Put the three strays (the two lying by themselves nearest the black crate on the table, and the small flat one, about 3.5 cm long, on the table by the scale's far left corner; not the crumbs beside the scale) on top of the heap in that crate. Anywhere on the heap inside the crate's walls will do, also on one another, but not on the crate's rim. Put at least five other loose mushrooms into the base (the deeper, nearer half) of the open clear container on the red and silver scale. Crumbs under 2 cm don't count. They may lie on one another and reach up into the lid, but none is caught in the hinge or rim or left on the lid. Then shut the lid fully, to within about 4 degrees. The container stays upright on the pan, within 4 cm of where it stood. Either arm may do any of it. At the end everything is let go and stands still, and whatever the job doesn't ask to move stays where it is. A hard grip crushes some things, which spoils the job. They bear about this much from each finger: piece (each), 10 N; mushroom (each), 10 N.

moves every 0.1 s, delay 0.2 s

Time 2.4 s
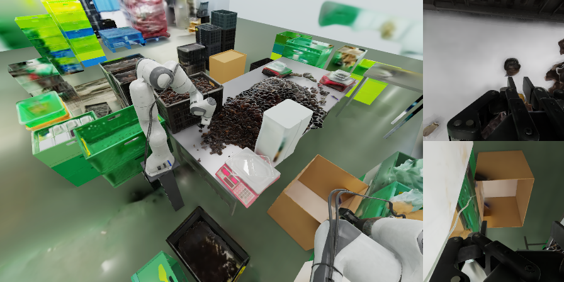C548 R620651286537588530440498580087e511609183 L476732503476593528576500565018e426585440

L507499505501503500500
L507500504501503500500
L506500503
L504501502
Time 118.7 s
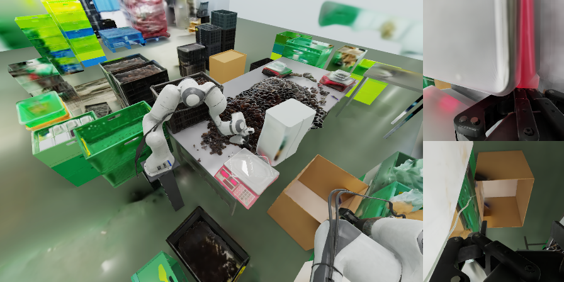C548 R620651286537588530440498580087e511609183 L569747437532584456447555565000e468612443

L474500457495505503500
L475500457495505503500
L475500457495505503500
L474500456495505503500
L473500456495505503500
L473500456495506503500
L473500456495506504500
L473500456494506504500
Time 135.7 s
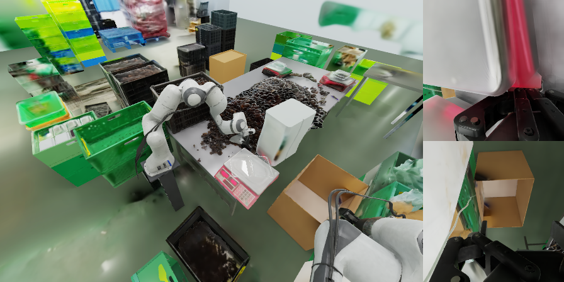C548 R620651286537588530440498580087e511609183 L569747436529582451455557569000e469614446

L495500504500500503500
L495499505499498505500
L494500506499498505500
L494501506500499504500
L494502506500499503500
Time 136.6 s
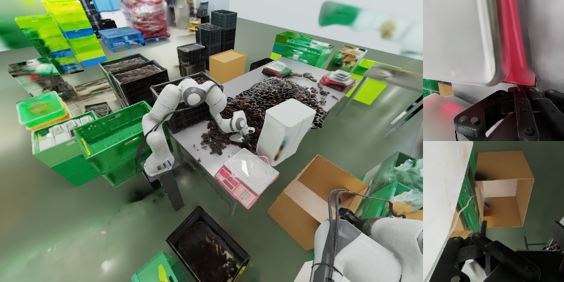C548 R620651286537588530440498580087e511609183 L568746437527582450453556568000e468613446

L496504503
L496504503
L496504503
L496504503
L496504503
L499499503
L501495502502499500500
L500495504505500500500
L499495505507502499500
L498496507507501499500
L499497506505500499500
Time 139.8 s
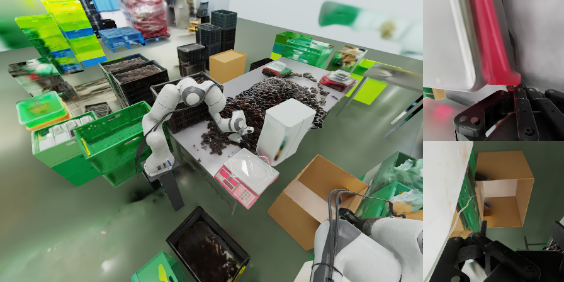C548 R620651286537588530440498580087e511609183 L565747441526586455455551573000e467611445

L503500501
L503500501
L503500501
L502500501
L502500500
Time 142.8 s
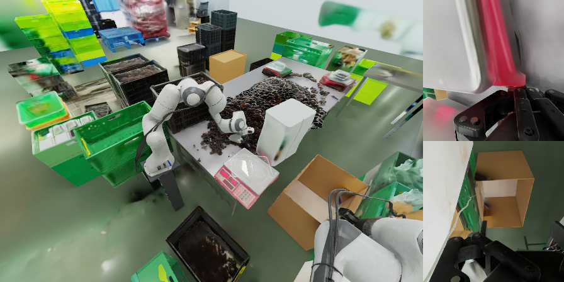C548 R620651286537588530440498580087e511609183 L566747439526585454454553572000e468612445

L514485491489483505500
L516487489489483505500
L511492489491488505500
L505498489492491506500
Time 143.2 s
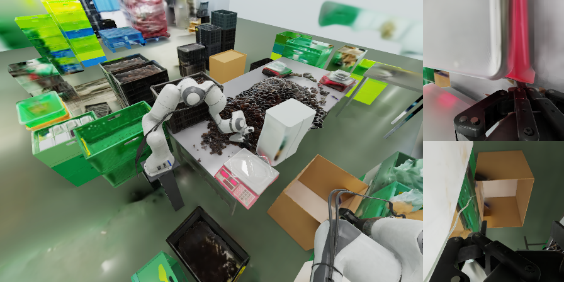C548 R620651286537588530440498580087e511609183 L569745438531582451444557560000e468612446

L502502490494493506500
L502502490495493506500
L501501491496494505500
L500502492497496504500
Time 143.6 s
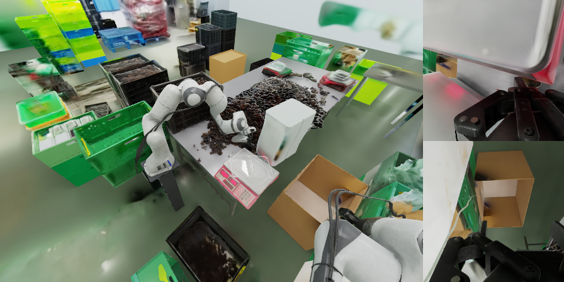C548 R620651286537588530440498580087e511609183 L573745436533580450436558551000e469614446

L498504493498498503500
L497504495499499503500
L497504497
L497503498
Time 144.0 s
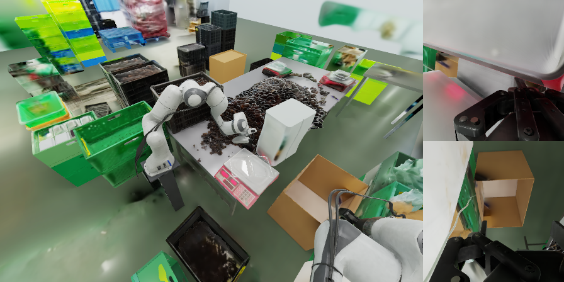C548 R620651286537588530440498580087e511609183 L574746434533579449434558547000e470615445

L497501498
L496500499
L496499499
L496499499
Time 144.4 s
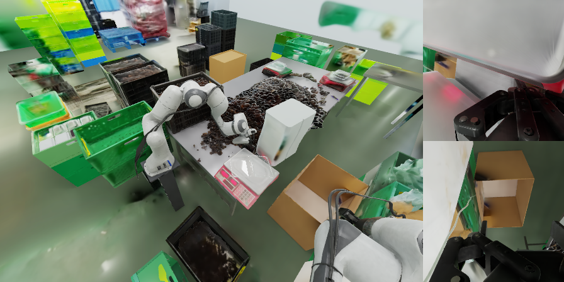C548 R620651286537588530440498580087e511609183 L574747433532579448433558547000e470616446

L496499499
L496499499
L496499500
L496499500
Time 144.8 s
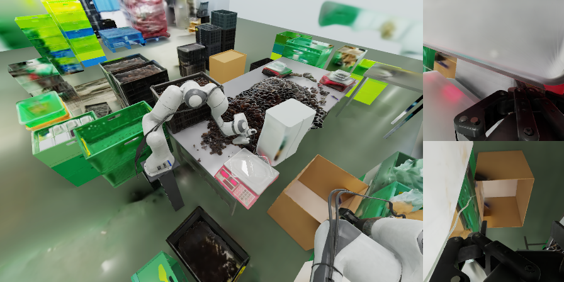C548 R620651286537588530440498580087e511609183 L574747433532579448432558546000e471616445

L496499500
L496498500
L496498500
L496498500
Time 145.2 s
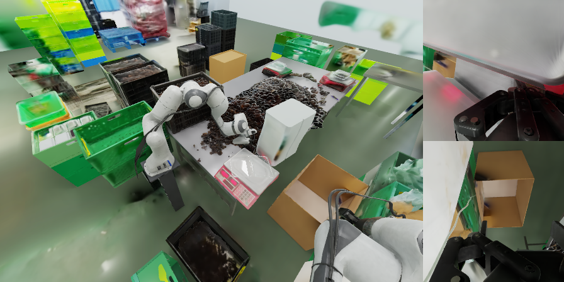C548 R620651286537588530440498580087e511609183 L574747433532580449432557546000e471616445

L496498500
L497498499
L497499499
L497499499
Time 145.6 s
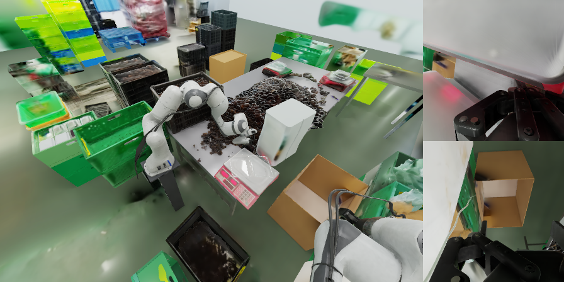C548 R620651286537588530440498580087e511609183 L573747433531580449432557547000e471616445

L497499499
L498500499
L498500499
L498501499
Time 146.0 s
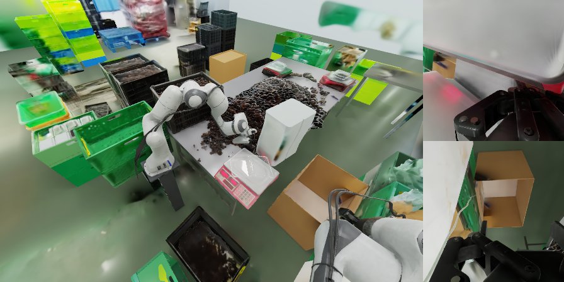C548 R620651286537588530440498580087e511609183 L573747433531580449432557547000e470615445

L498501499
L499502499
L499502500500505499500
L499502500501511498500
L498503500502515496500
L498503501502517495500
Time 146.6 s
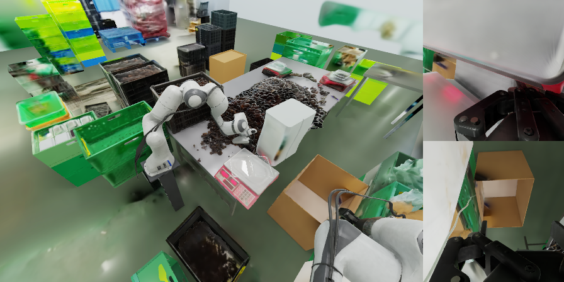C548 R620651286537588530440498580087e511609183 L573746433531580449433556548000e470615445

L500504501501512496500
L502504501500508497500
L504503500499505498500
L505503499498504498500
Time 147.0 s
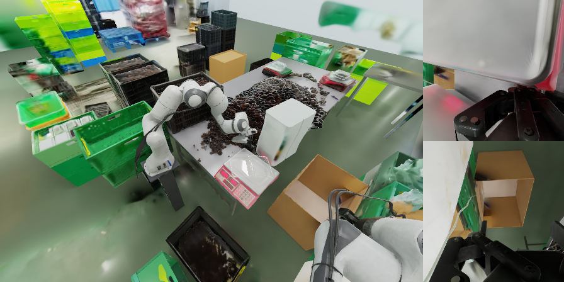C548 R620651286537588530440498580087e511609183 L571746433526581448440556557000e470615445

L505503499498504498500
L505503499498504498500
L505503499498503498500
L505503499498503498500
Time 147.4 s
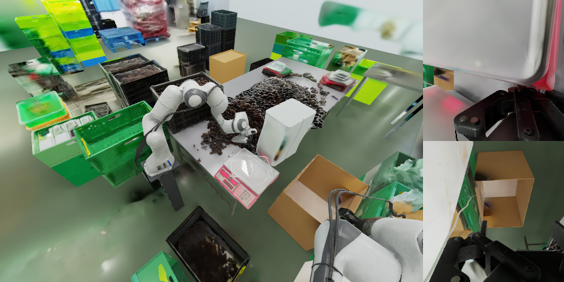C548 R620651286537588530440498580087e511609183 L571746434526581448441556558000e470615445

L505503498498503498500
L505503498498503499500
L506503498
L506503498
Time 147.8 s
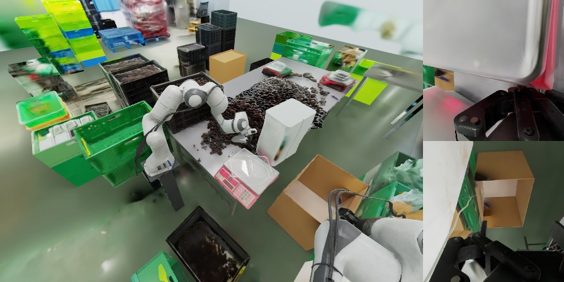C548 R620651286537588530440498580087e511609183 L571746434526581447442557559000e470615446

L506503498
L505503499
L505502500
L505501501
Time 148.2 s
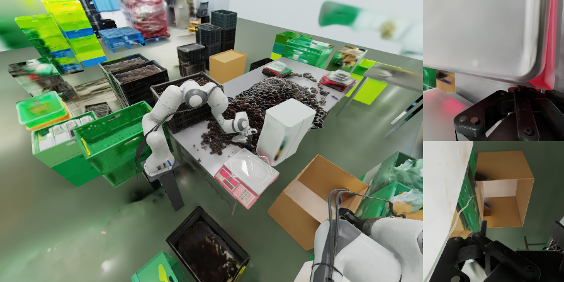C548 R620651286537588530440498580087e511609183 L571747433525580445443558559000e470616446

L504500502
L504500502
L503500503
L503500503
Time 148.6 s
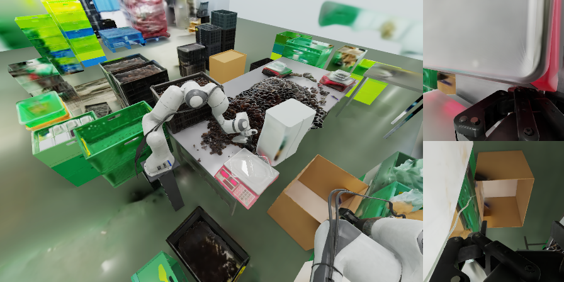C548 R620651286537588530440498580087e511609183 L572747432524580444444558559000e471617446

L502500503
L502500503
L502500503
L501500503
L501500503
L501500503
L500500502
hold
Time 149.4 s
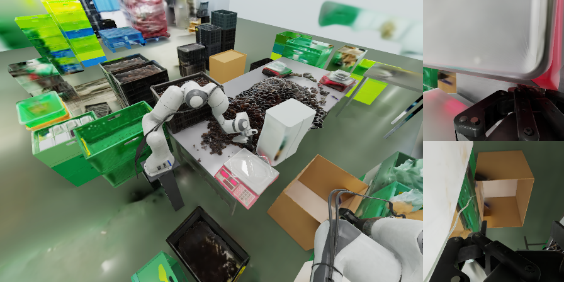C548 R620651286537588530440498580087e511609183 L572747433525580445444558559000e471617446

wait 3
L501500499
L503501499
L503501499
L503501499
L503501499
L503501499
L503500499
L502500498
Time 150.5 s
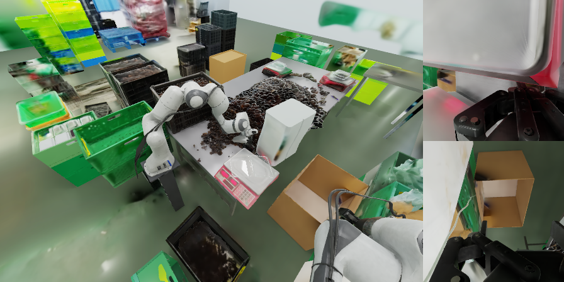C548 R620651286537588530440498580087e511609183 L573747433525580445444558559000e471617446

L501501498
L501501498
hold
hold
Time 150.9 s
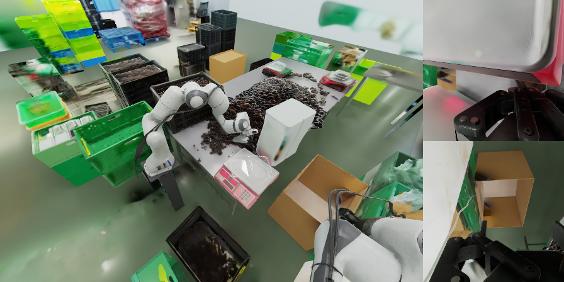C548 R620651286537588530440498580087e511609183 L573747433525580445444558559000e472618446

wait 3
L497500500501500501500
L496500500
L494500502503500502500
L492500503503500502500
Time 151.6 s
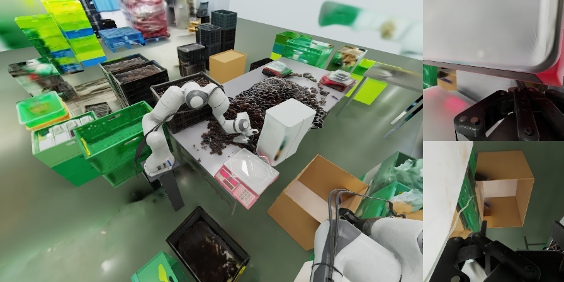C548 R620651286537588530440498580087e511609183 L574747433525580445444558559000e472618446

L492500503503500502500
L492500503
L492500503
L492500503
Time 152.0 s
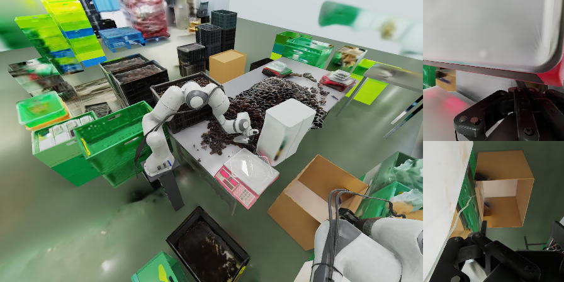C548 R620651286537588530440498580087e511609183 L574747433524581446443557559000e472618446

L492500503
L492500503
L492500503
L492500503
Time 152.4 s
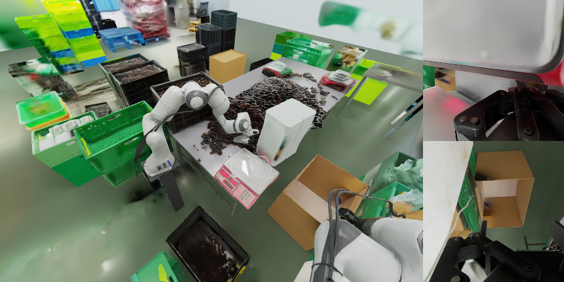C548 R620651286537588530440498580087e511609183 L574747433524581447443556560000e472618446

L493500503
L494500502
L495500501
L496500500
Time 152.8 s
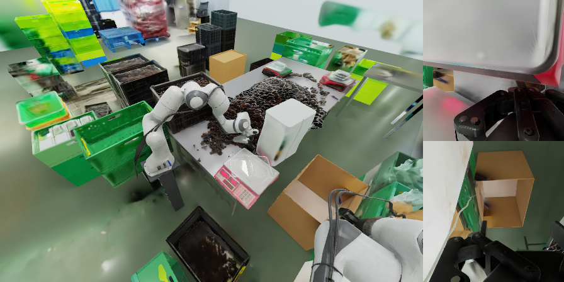C548 R620651286537588530440498580087e511609183 L573747434524582448443555560000e472617445

L497500500
L498500499
hold
hold
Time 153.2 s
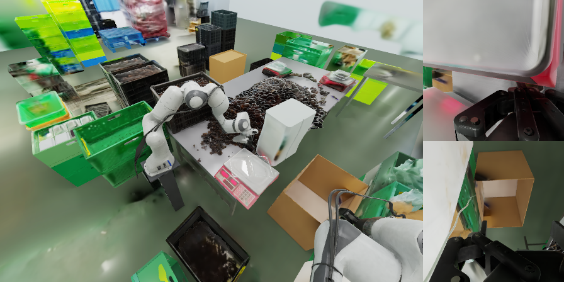C548 R620651286537588530440498580087e511609183 L572747434524582448443555561000e471616445

hold
L500499499
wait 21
L498499501499498502500
L497499502499495504500
L495499503498493506500
L494499505498493507500
L494499506498493508500
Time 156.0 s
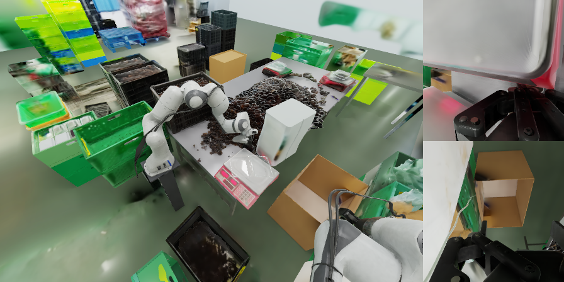C548 R620651286537588530440498580087e511609183 L571747434523582448440554559000e471616445

L493499507499493508500
L493499508499493509500
L493499507500494509500
L493499507500494509500
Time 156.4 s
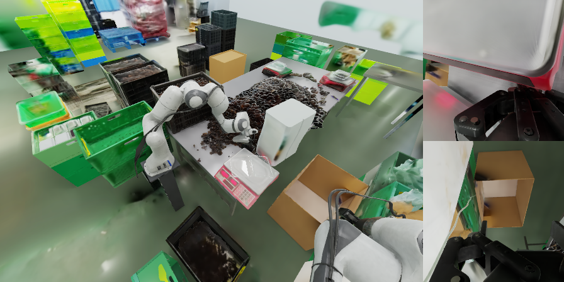C548 R620651286537588530440498580087e511609183 L571747434523582448433552553000e471616445

L494499507501494509500
L494499507501495508500
L494500508502496507500
L494500509503498506500
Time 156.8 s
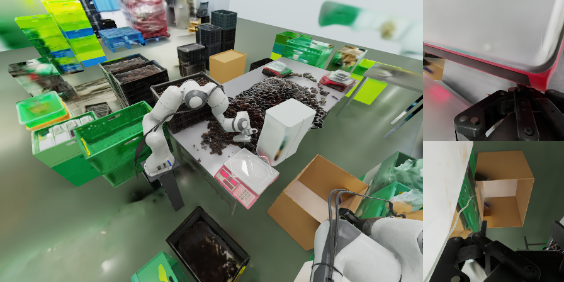C548 R620651286537588530440498580087e511609183 L569747435520583449425547547000e471615444

L493500510503498506500
L492500511504498506500
L492501512504498506500
L491501513505501504500
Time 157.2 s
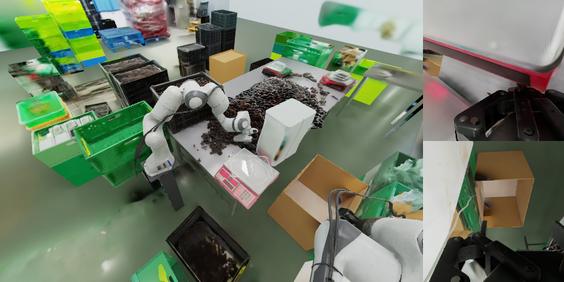C548 R620651286537588530440498580087e511609183 L569747436519585450422544544000e471615443

L490502513506503502500
L489502514506505501500
L488503515507506500500
L488503515508507499500
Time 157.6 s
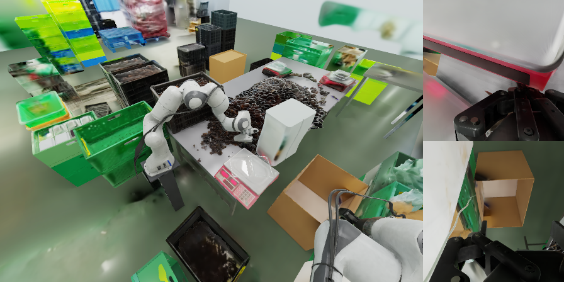C548 R620651286537588530440498580087e511609183 L569746436518586452421541545000e471614442

L488504515508507499500
L489505514507506499500
L490505512506504500500
L493505509505503500500
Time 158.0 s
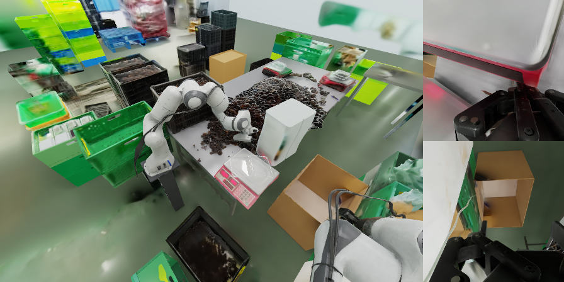C548 R620651286537588530440498580087e511609183 L567746438516588455423540550000e470613441

L495505507504503500500
L497503505504502499500
L498503504503502499500
L498502504503502499500
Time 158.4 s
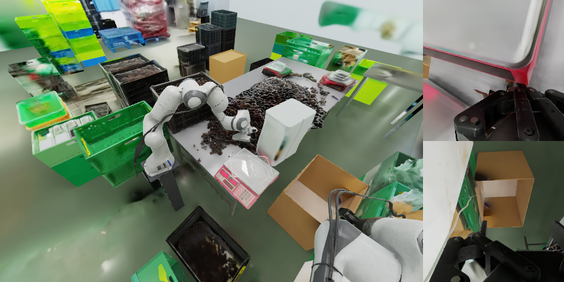C548 R620651286537588530440498580087e511609183 L566747440515589456424539552000e470613441

L499502503
L500501502
hold
hold
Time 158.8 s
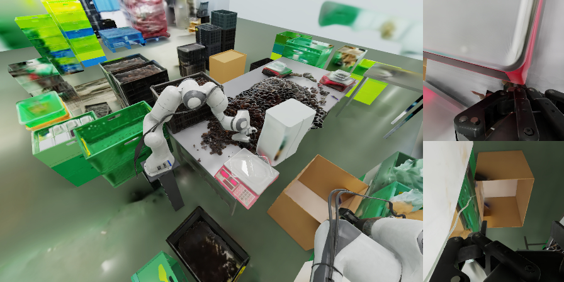C548 R620651286537588530440498580087e511609183 L565747440515590458425538555000e470613440

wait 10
L502498500
L502497500500501498500
L502496500500502497500
L502494500500502496500
L503492498500504494500
L505490497501505491500
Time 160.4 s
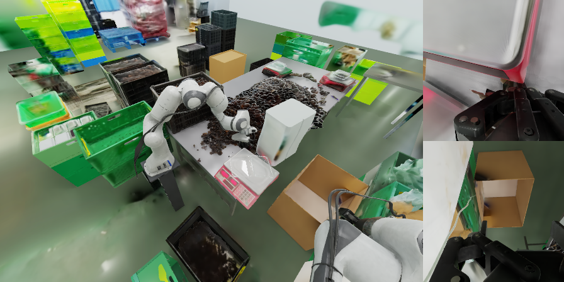C548 R620651286537588530440498580087e511609183 L565747441516590459427538556000e469612440

L509491496501505487500
L512491494502505485500
L514493493502505484500
L516493493502505484500
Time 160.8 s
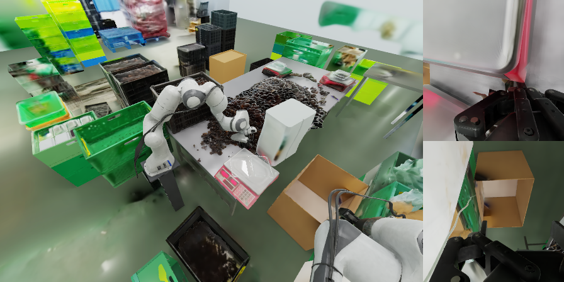C548 R620651286537588530440498580087e511609183 L566747441520590460433542562000e469612441

L516493494501503487500
L516495495500501491500
L517496496500499494500
L517498496499498495500
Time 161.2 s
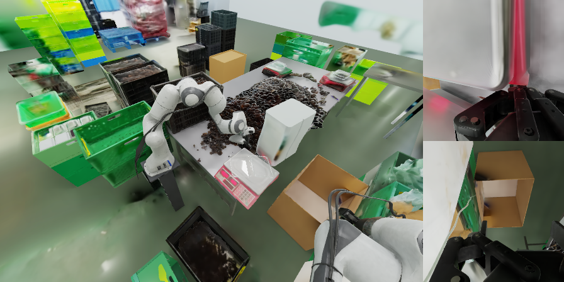C548 R620651286537588530440498580087e511609183 L567746440528588461443547567000e467610442

L516500496499498496500
L516502496499498496500
L516504496499498496500
L516504496499498496500
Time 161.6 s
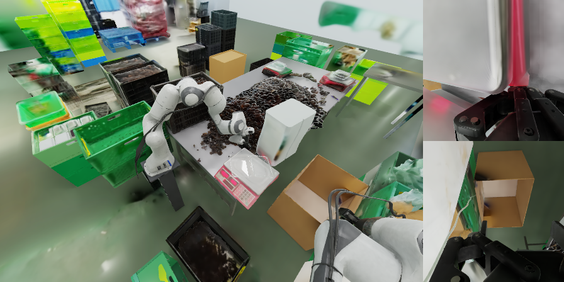C548 R620651286537588530440498580087e511609183 L567747439528588462444548568000e467610442

L516504496499498496500
L516504496499498496500
L516504496499498497500
L516504496498498497500
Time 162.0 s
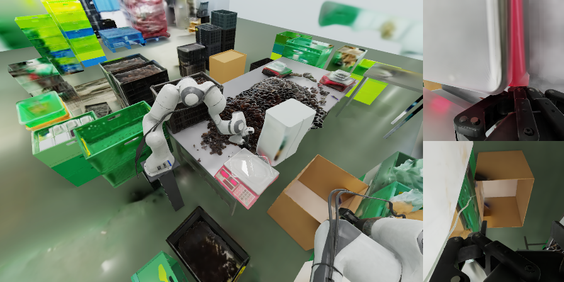C548 R620651286537588530440498580087e511609183 L567747439529588462444548568000e467610442

L516504496498498497500
L516504496498498497500
L516504496498498497500
L509498499498499500500
L502492503497500503500
L503484504497500502500
L503477505497501502500
L505472510498501500500
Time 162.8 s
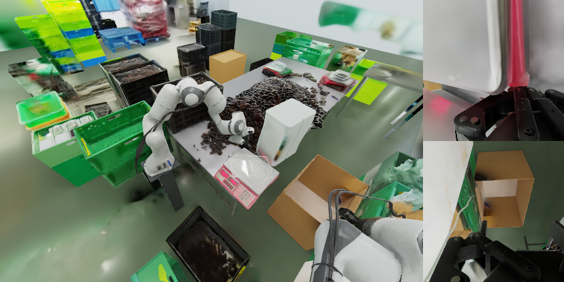C548 R620651286537588530440498580087e511609183 L567747440528588462444548568000e467610442

L506471511499502500500
L506472512500502499500
L505474512500502499500
L509479513
